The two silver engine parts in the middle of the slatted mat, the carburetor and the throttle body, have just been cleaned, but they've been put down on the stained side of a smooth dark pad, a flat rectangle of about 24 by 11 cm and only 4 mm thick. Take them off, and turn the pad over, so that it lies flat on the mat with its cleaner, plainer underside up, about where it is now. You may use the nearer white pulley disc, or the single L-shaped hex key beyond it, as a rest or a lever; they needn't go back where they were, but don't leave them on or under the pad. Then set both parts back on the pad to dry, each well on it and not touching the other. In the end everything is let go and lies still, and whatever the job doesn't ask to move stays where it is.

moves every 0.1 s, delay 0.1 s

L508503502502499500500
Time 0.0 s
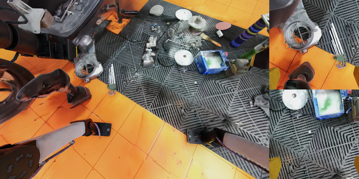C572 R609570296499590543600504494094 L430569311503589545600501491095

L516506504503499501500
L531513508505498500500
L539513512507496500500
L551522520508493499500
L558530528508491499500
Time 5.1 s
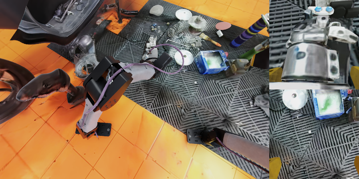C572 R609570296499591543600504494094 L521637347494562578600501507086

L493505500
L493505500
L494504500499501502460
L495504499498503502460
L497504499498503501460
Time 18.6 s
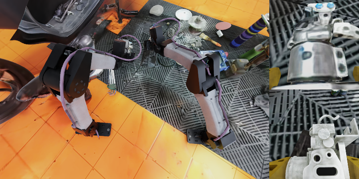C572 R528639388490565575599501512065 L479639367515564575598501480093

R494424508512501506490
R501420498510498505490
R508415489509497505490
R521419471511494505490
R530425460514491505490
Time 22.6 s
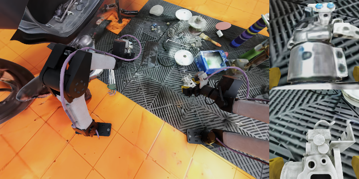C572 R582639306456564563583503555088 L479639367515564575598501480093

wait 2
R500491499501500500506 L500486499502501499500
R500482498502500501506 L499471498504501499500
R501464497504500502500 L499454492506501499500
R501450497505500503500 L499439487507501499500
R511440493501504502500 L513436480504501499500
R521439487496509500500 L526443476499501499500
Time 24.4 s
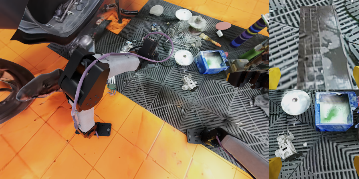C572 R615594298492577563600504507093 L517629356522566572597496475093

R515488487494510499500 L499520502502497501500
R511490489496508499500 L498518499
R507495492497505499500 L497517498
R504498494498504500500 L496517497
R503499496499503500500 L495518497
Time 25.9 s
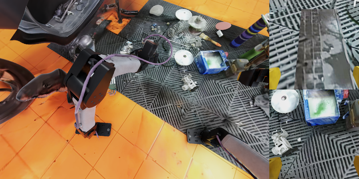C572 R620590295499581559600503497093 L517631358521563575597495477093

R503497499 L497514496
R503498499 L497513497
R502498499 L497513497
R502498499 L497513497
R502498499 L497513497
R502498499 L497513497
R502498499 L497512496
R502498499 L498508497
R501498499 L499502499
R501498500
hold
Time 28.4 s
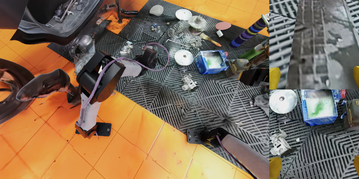C572 R620589294500581559600503496093 L518643358520561577597496478093

L496560462480508511488
L493560463480507512487
L490561463480507513492
L488562463480508515491
L487565459478510518495
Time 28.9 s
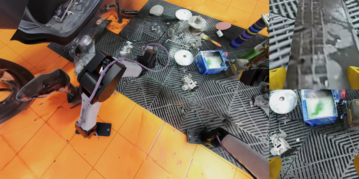C572 R620589294500581559600503496093 L518643358520560578598495479077

L487562460479510520495
L488560460480511522500
L489559460480512525495
L489557460481512528505
L490555460481513530500
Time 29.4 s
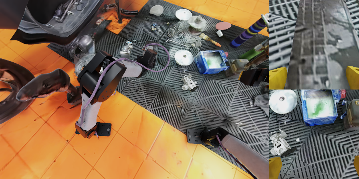C572 R620589294500581559600503496093 L518642359518559578598498479075

L492553461482513532500
L493551462483514535500
L493549462483514537500
L494544466485513540505
L494540469487512542500
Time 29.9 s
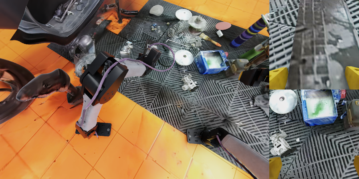C572 R620589294500581559600503496093 L519639358508559580596517478073

L494539471488511544504
L493540472488511545500
L493540474488510545504
L493540476488509545500
L495540478489509545504
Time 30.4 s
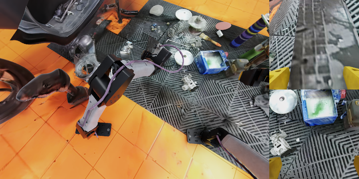C572 R620589294500581559600503496093 L523632358488551585583552480067

L498540479489509544500
L500540481491510544504
L503539482492511544500
L506538483493512542490
L509536485493513540490
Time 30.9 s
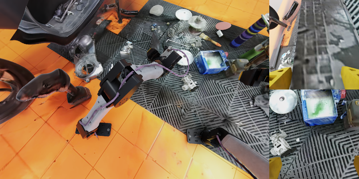C572 R620589294500581559600503496093 L529626356476536590560579485060

L513535486494513539485
L517535487495513539488
L521536487494513534485
L525536487493512529489
L527538487492512524487
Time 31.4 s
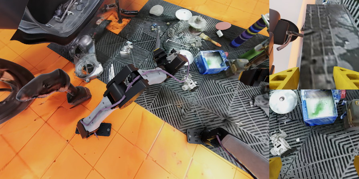C572 R620589294500581559600503496093 L534621355471519594534594492038

L529540488493513520492
L528543488491512517495
L527546489491511514500
L524539491491510511500
L518534493492509509500
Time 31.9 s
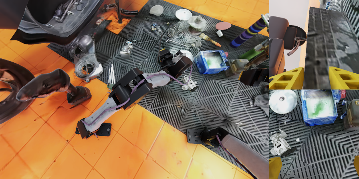C572 R620589294500581559600503496093 L541620354473513595526596494032

L511508499495507502512
L507483504499506495513
L505477505498504488520
L501470506498501483513
L498470505495499475509
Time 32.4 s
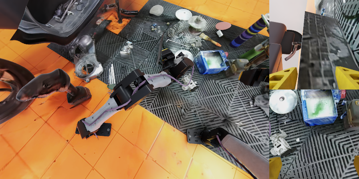C572 R620589294500581559600503496093 L544623353478517596528595489055

L497466505494497467500
L494470505491495461500
L491475505488493457500
L490483503485493456500
L490488501483493456500
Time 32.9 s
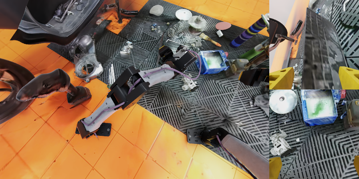C572 R620589294500581559600503496093 L543619355481533593559579484057

L492493498482494458493
L495494496482495460493
L503490496486497466475
L509488495490498471479
L513494493494499482471
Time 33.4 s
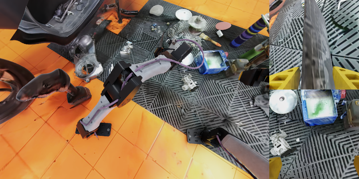C572 R620589294500581559600503496093 L540624356494556582588541478031

L513499492495500491481
L508497494497500496477
L505496496498500497487
L502499497
L502498499
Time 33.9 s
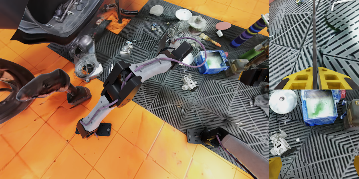C572 R620589294500581559600503496093 L541624354497559581591535478004

L502498499
L502498499
L502498499
L502498499
L502498499
L502498499
L502498499
L502498499
L501498499
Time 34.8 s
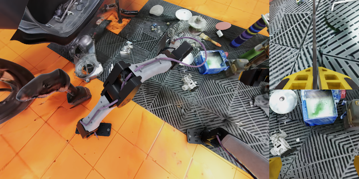C572 R620589294500581559600503496093 L541624354497559581592534478004

hold
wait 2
L499476501502500498496
L497452503505499496496
L478453508506497501496
L460456514507496505496
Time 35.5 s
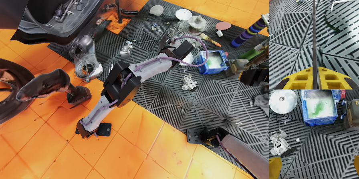C572 R620589294500581559600503496093 L541623354497560580591534477004

L446461517508494509496
L437466521509493511496
L443472523511493510496
L453478519511494509496
L472489513510496507496
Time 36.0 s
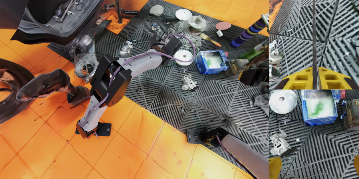C572 R620589294500581559600503496093 L522623358485559579586547481004

L484500510508497505496
L490505505505498504496
L491510502503499504496
L490499502503499503514
L488488503504499502508
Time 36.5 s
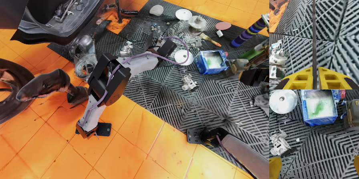C572 R620589294500581559600503496093 L520625359484556581585549483006

L492491501501498506528
L496495500499497509520
L502500499499497510526
L504510500500496511515
L507525496499497507510
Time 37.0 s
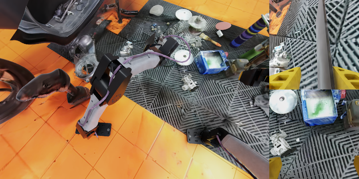C572 R620589294500581559600503496093 L523623360481555581583553483047

L509531495499498502500
L504530496499498497500
L502526498499497493500
L502519500499497491500
L502517500499497490500
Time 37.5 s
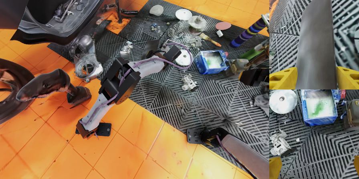C572 R620589294500581559600503496093 L528633357482558579583552481049

L501508501500498490505
L501497502501498489505
L503501502502499492506
L506504503502499493500
L506503502503499496505
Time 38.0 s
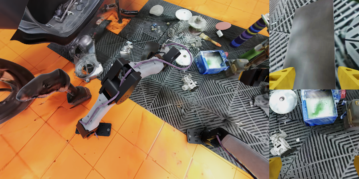C572 R620589294500581559600503496093 L530636357488561579589542481055

L506504501503499499500
L504506501503499500506
L504506500503499501505
L502504501503498501500
L500501502503498501500
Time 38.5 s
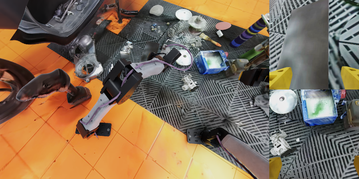C572 R620589294500581559600503496093 L532638357490560579590540481063

L497499504503497501500
L495499504503497501500
L495499503503497501500
L495500503502498502500
L495500503502498502500
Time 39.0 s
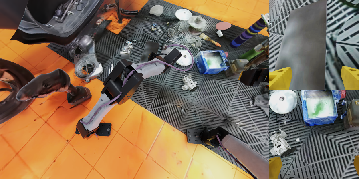C572 R620589294500581559600503496093 L533638357490560580590540482063

L495500503502498502500
L495500503502498502500
L495500503502498502500
L496500503502498501500
L497501502
L498500502
L499500502
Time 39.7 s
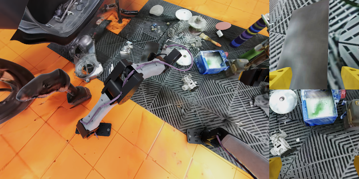C572 R620589294500581559600503496093 L532638357488559580590541483063

hold
L500486498503500499500
L500471495506501499500
L489459495504501496500
L479447494502502493500
L458437501499500485512
L443436507496499478512
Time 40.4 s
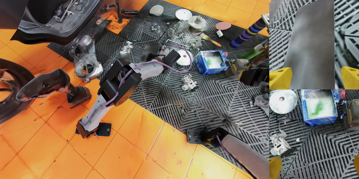C572 R620589294500581559600503496093 L527632353489559580590540483068

L426448511492498476516
L422461510489499476510
L432473505488502477512
L443479500488505478507
L456487500492506481507
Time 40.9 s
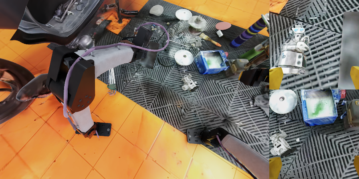C572 R620589294500581559600503496093 L492617361497569572598515490090

L464494499496507485500
L478511500499508490500
L489522502501508494500
L499515504504507495500
L503508507506506496500
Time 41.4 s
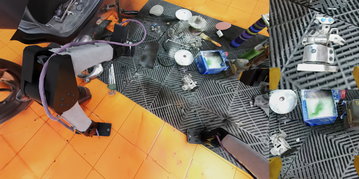C572 R620589294500581559600503496093 L478623362504573568599504490093

L506504505504505497500
L505503502503505497500
L504502499501504498500
L503502498501504498500
L502503497500504499500
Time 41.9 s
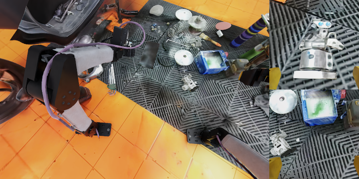C572 R620589294500581559600503496093 L479624364507570571599503488093

L502503497500503499500
L501504496500503499500
L501504496500503499500
L502504496499503499500
L502504496499504499500
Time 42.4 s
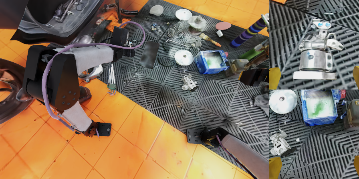C572 R620589294500581559600503496093 L480624364507570571599503487093

L502503496499504499500
L502503496499504499500
L502503497499503499500
L499512500500504498500
L496520503501506497500
L496531506503506497500
L497538507505505497500
L501533508506504498500
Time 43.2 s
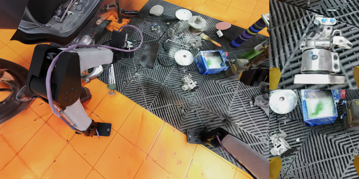C572 R620589294500581559600503496093 L477630365508569572599502486093

L503524509508503498500
L503508508508503498500
L503499506507503498500
L502496503505503498493
L501498501503503499493
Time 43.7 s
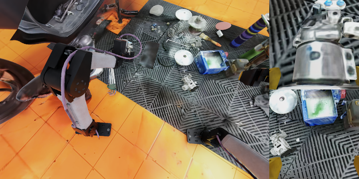C572 R620589294500581559600503496093 L478639367510566575599502486092

L500500499502502499495
L500502497
L500502497
L499503497
L502503496500502500460
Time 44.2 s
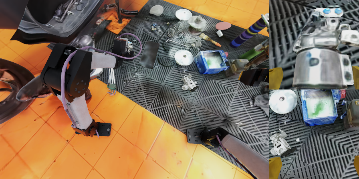C572 R620589294500581559600503496093 L478638368510564576599501485087

L505503496500501500460
L504503496500500500460
L502503497500500500460
L500503497500500500460
L500503497500500500460
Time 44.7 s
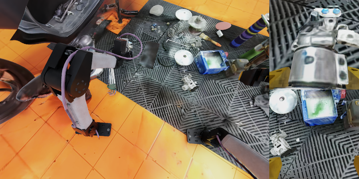C572 R620589294500581559600503496093 L479638368510564576599502486066

L500503497
L500503497
L500503497
L500503497
L500503497
L500503497
L500503498
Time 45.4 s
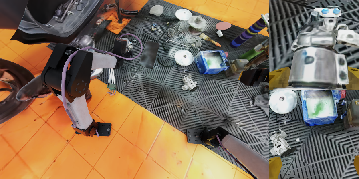C572 R620589294500581559600503496093 L479638368510563577599502486066

L500503498
L500503498
L500503498
L498483503502501498490
L497464509505501497490
L499446511507500495490
L503427512509500494490
L515418511508501494490
